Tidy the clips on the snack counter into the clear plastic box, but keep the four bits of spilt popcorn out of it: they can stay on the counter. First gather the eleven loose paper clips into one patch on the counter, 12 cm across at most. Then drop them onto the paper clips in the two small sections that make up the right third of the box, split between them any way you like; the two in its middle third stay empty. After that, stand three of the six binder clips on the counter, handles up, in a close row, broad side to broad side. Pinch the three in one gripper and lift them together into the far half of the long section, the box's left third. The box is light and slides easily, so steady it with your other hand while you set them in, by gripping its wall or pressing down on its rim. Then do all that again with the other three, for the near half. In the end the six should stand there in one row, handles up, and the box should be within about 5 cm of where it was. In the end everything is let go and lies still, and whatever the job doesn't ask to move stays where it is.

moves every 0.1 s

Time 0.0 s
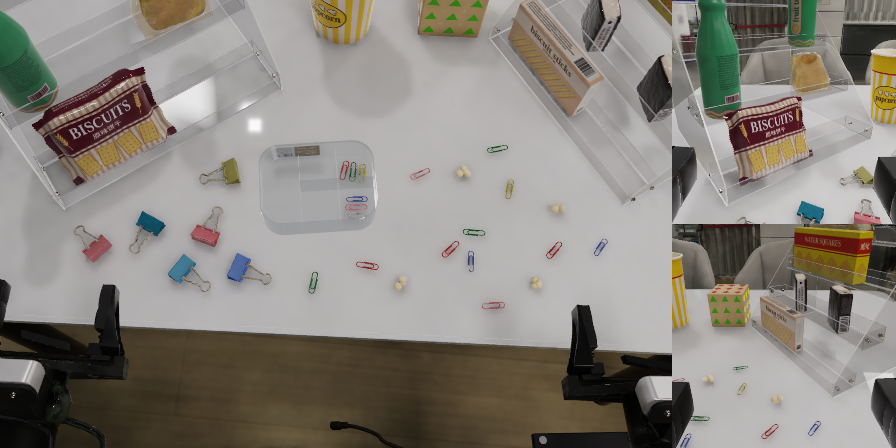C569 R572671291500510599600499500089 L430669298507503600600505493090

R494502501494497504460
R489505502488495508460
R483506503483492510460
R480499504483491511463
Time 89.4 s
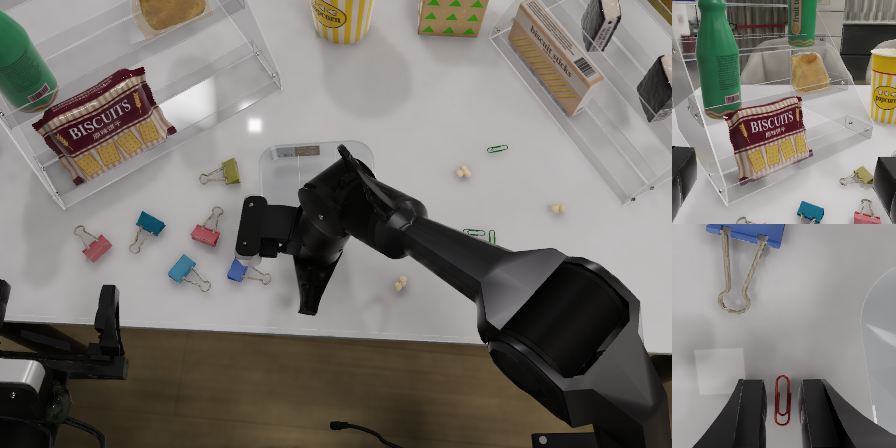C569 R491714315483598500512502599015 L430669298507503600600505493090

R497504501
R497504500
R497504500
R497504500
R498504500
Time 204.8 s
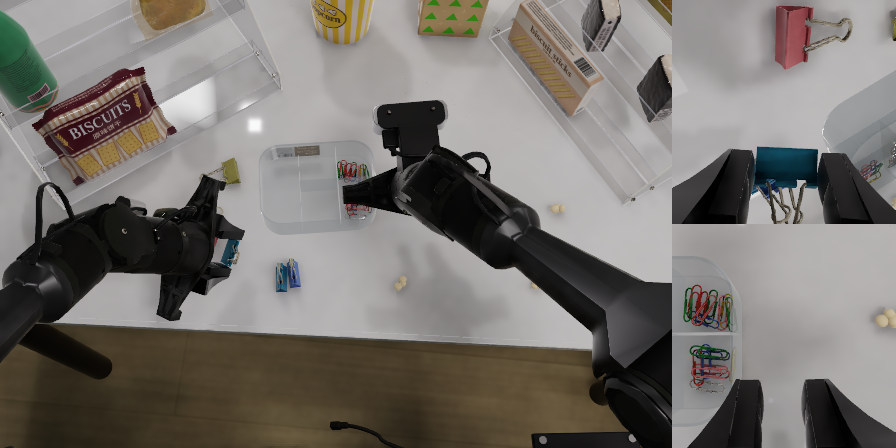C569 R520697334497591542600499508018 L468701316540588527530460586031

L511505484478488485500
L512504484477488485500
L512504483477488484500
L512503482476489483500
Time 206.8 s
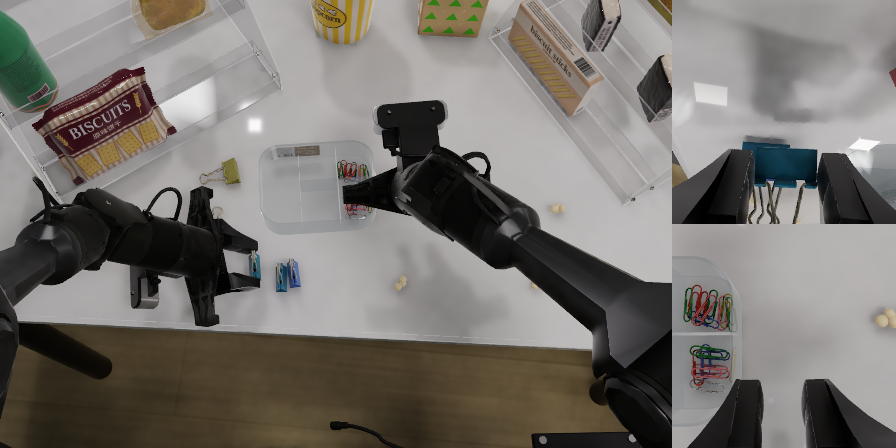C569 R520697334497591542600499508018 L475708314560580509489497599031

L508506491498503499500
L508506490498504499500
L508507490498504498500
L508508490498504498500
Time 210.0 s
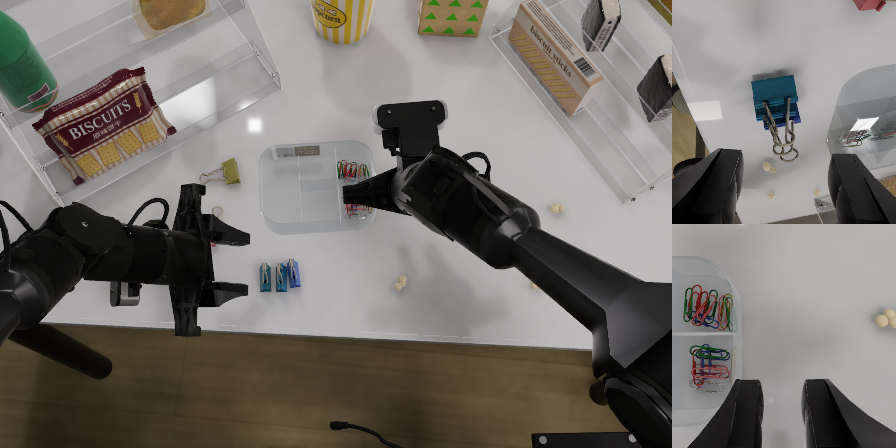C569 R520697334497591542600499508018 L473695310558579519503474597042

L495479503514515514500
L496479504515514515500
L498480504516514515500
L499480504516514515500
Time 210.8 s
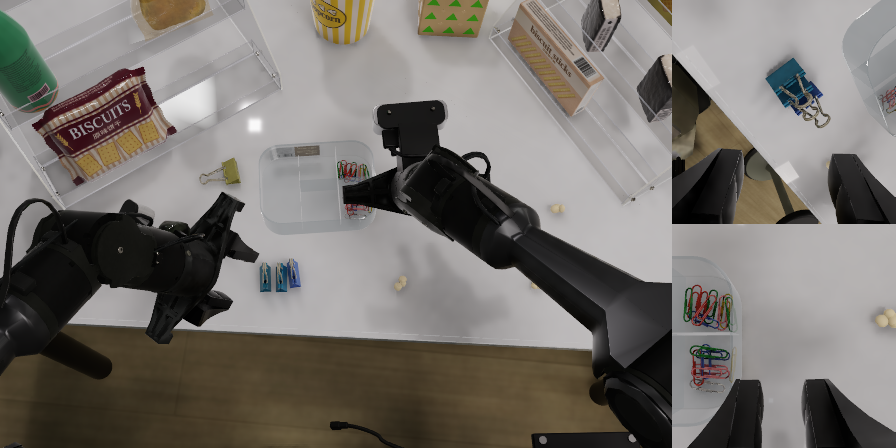C569 R520697334497591542600499508018 L472687303539591517551463578042

L507505502511517515500
L509507505511517515500
L511509511511517516500
L513510515511517516500
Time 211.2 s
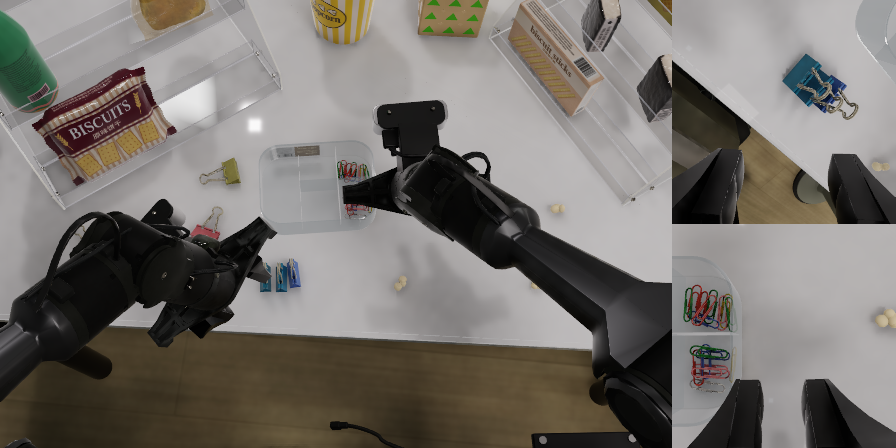C569 R520697334497591542600499508018 L474690300526595516571470563042

L513509519513517516500
L513508520514517515500
L513506520515517515500
L513505520516518515500
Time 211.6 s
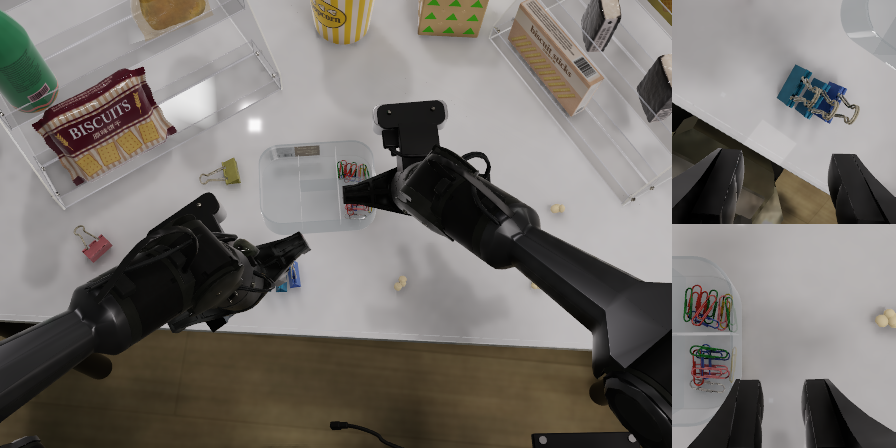C569 R520697334497591542600499508018 L477694302511597521586480547042

L510502518513513509500
L509501518514513509500
L510500518515515509500
L510499516513513507500
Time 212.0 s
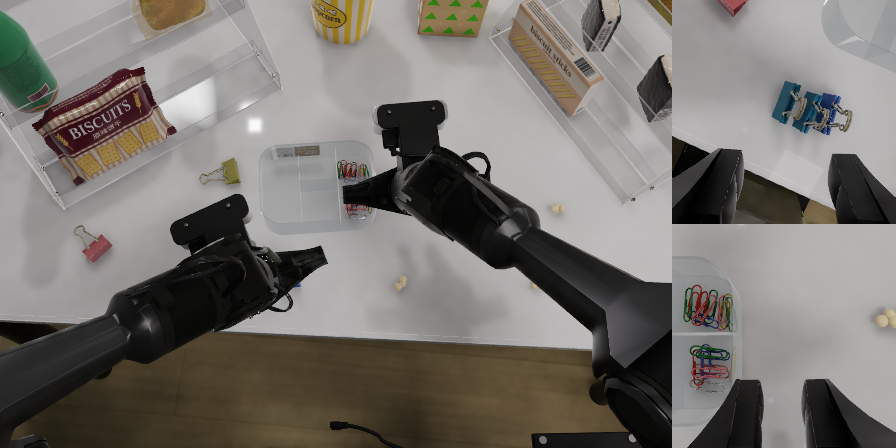C569 R520697334497591542600499508018 L478695304503596529592486536042

L510499516514515508500
L511499516515517510500
L512499517517520512500
L511500516518521513500
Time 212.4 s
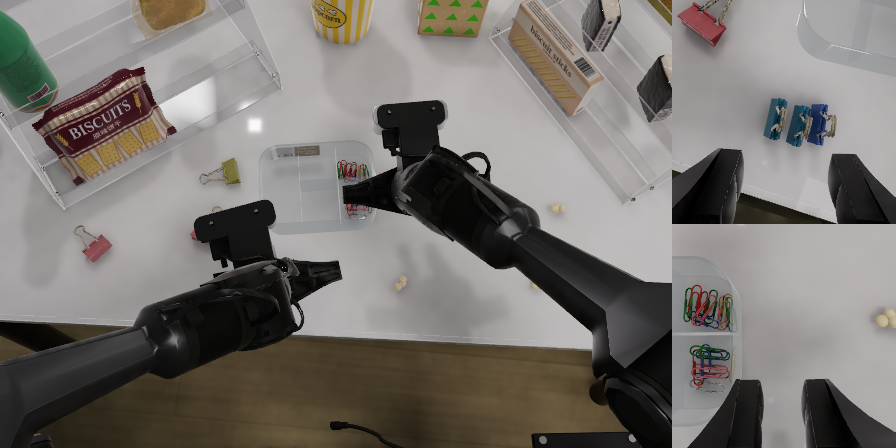C569 R520697334497591542600499508018 L480696306497592539598494521042

L508499514514516509500
L506499511509511505500
L505498509506507502500
L505498508505506501500
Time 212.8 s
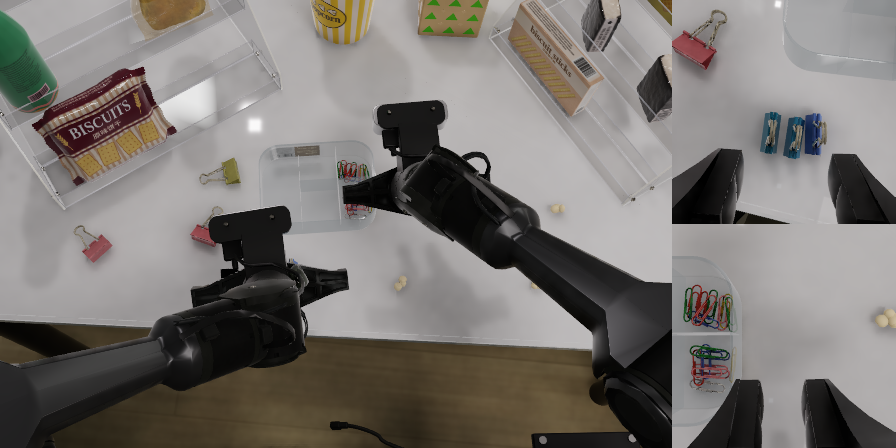C569 R520697334497591542600499508018 L481696307495588547599499512042

L504498508504506501500
L504498508504506501500
L504499506503505500500
L504499504503504499500
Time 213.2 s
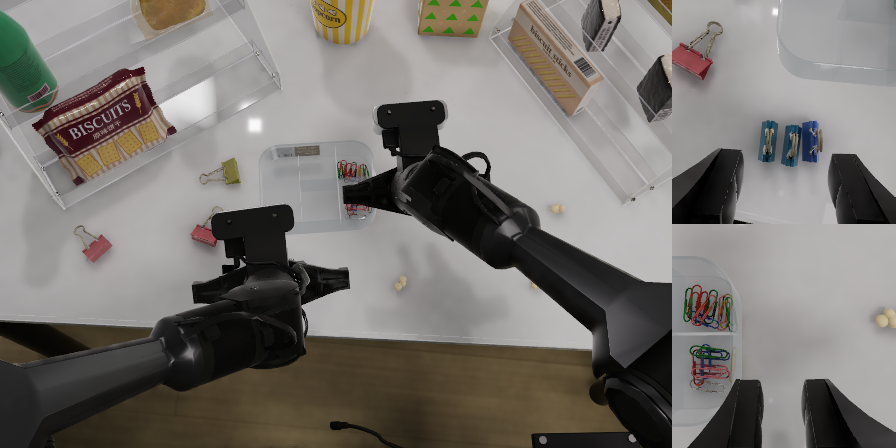C569 R520697334497591542600499508018 L481696309496587549600500509042

L503500502501503499500
L502500501
hold
hold
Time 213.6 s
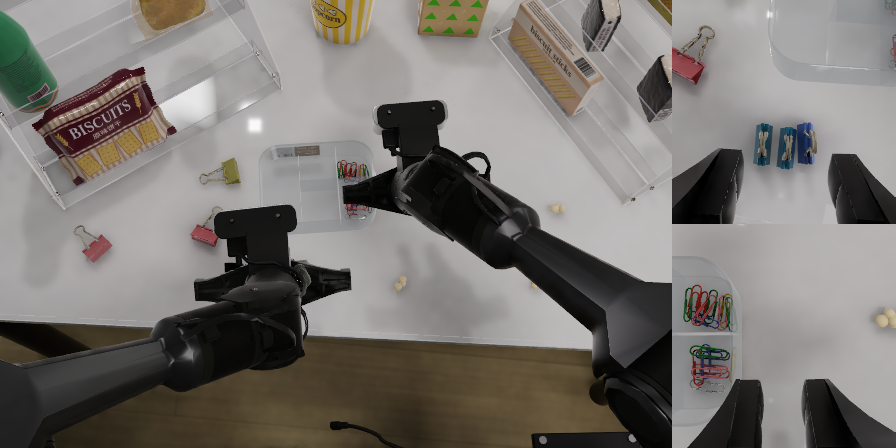C569 R520697334497591542600499508018 L482696309497587550600499507042

hold
hold
L499504504
L499508507500499500500
L499510509
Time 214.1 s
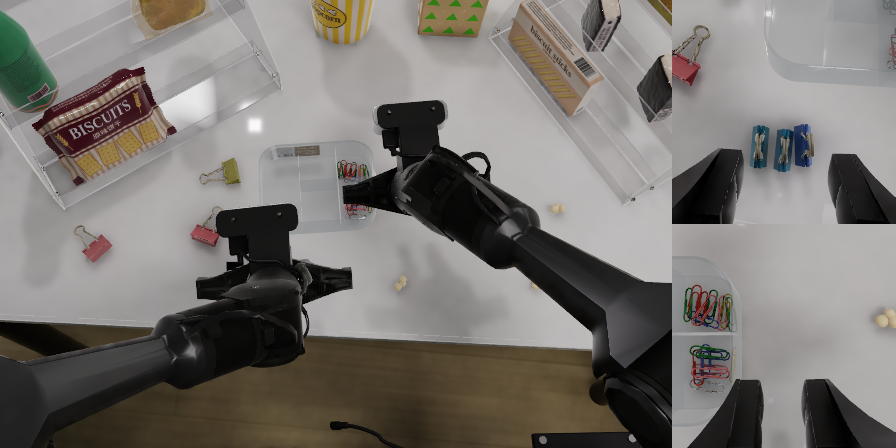C569 R520697334497591542600499508018 L482697310498587550600499506042

L498510509
L498506506
L498506504
L498507502
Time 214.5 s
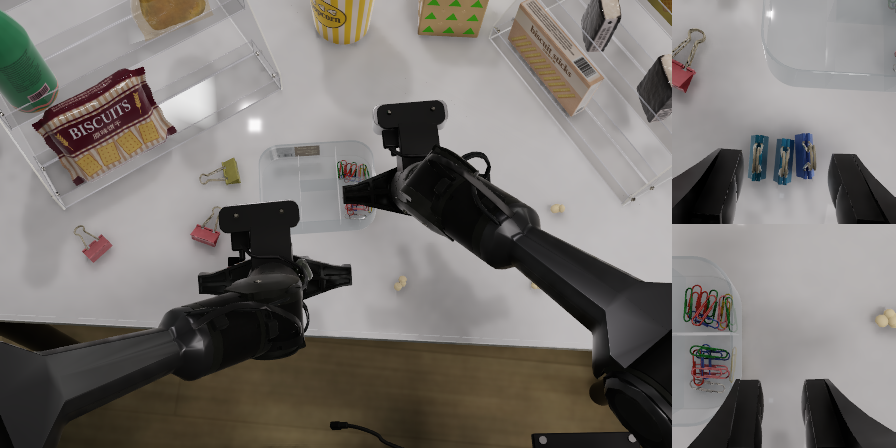C569 R520697334497591542600499508018 L482699312498587550600499506042

L498509502
L498509502501498499500
L498506502501498499495
L499503502501498500495
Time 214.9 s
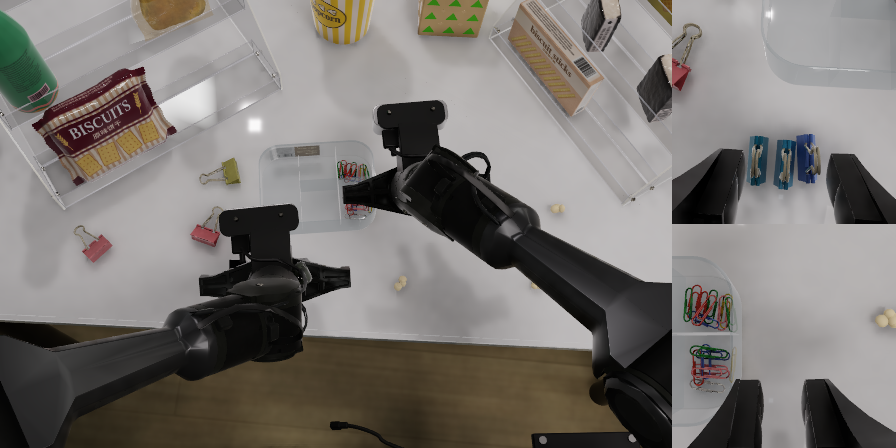C569 R520697334497591542600499508018 L482702312498587550600499506040

L499501502500498500495
L498501501500498500495
L499500501500498500495
L499499501500498499495
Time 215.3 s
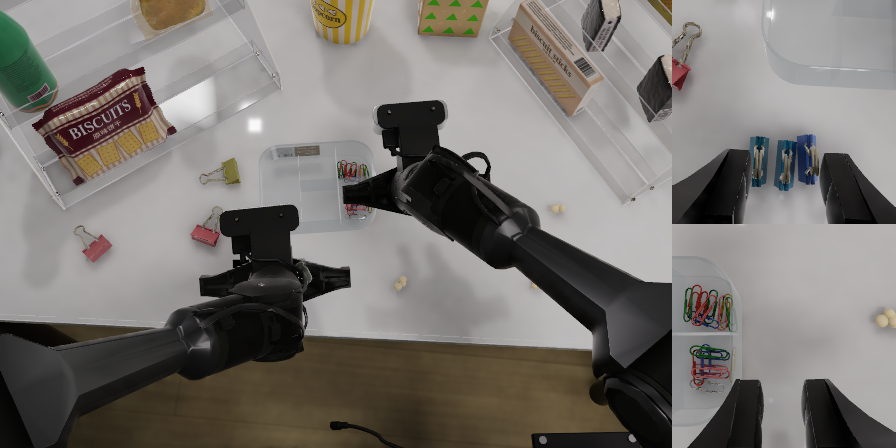C569 R520697334497591542600499508018 L482702312498587550600499506033

L499499501500498500495
L499499501500498500495
L500499501500499500495
L500499501500499500495
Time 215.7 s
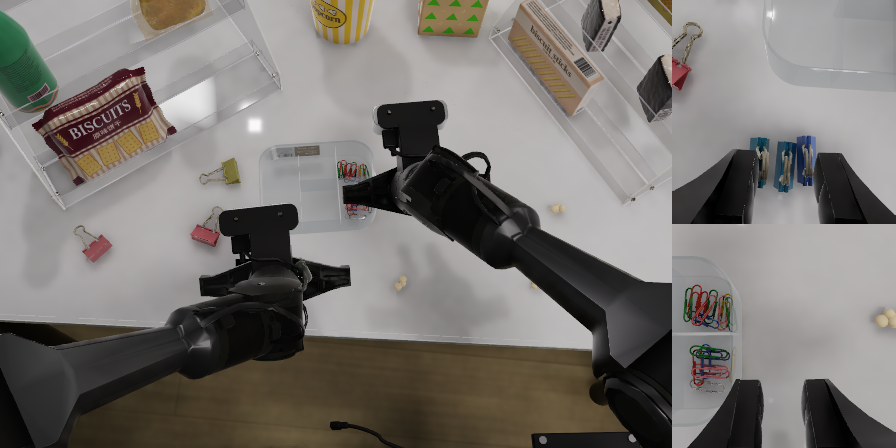C569 R520697334497591542600499508018 L482702312497586550600499507026

L499499500500499500495
L499500500500499500495
L499500500500499500495
L499500500500500500495
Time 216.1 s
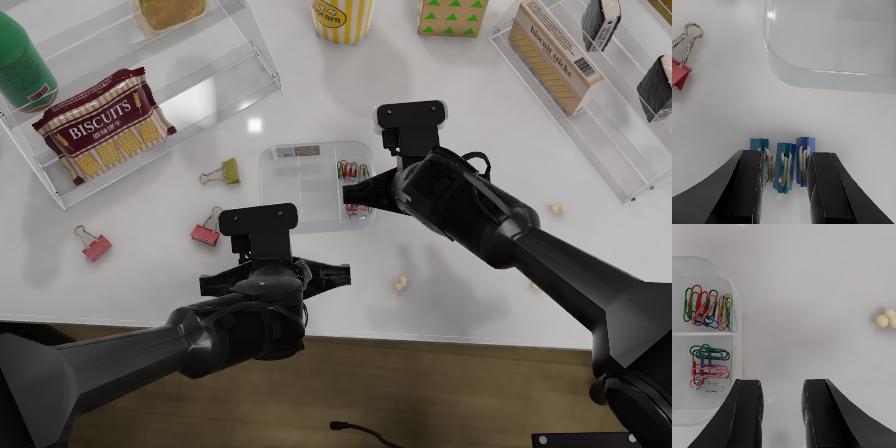C569 R520697334497591542600499508018 L482702312497586550600499507020

L499500500500500500495
L499500500500500500495
L500500499500500500495
L500500499500500500495
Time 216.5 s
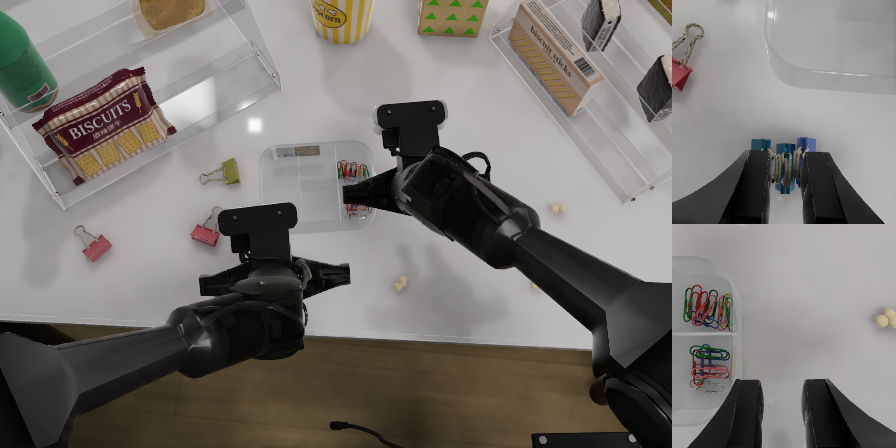C569 R520697334497591542600499508018 L482702313497586550600499508013

L500500499500500500495
L499500500500500500495
L499500500500500500495
L500500500500500500495
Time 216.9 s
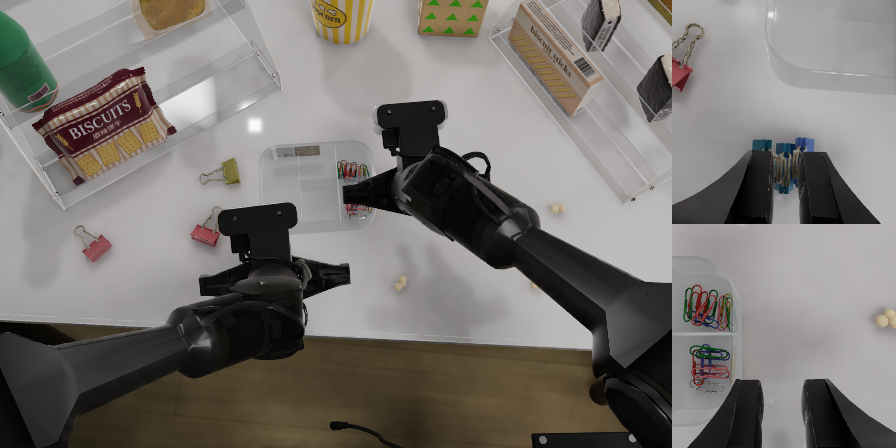C569 R520697334497591542600499508018 L482702313497586550600499508011

L500500499500500500495
L500500499500500500507
hold
hold
